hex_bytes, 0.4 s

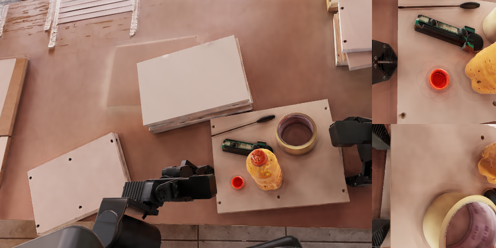R 132 896 205, -43 90 -2, -4 1 100, 103. L -185 881 186, 37 87 32, 5 33 -94, 0. Camera 902, -26 90 34, 96 28 0

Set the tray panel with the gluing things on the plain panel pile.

8147FE7C68097F880300082B7CE785805839809FFF
